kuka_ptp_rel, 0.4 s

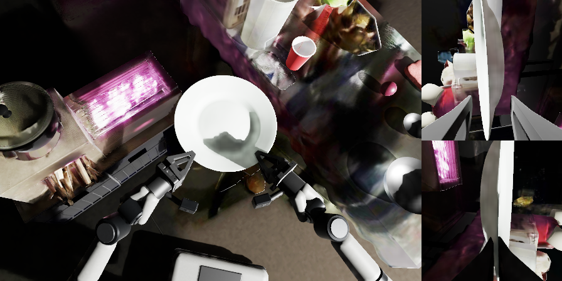R joints -75 50 -48 -113 -1 -1 -20, 557 51 518, 59 79 -17, 11 13 99, 4. L joints 35 96 89 -121 32 -12 -38, 508 232 520, 82 -55 -16, -12 11 -99, 38. Torso joints 199. Base. Camera 322 200 1212, 34 -2 -94, 19 -98 9

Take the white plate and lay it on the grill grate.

R: PTP_REL {A1 0.02, A2 -0.03, A3 0.00, A4 0.00, A5 -0.09, A6 -0.05, A7 -0.15}
R: GRIP(0.0)
L: PTP_REL {A1 -0.20, A2 4.43, A3 -1.91, A4 1.19, A5 -0.19, A6 0.92, A7 3.10}
L: GRIP(0.0)
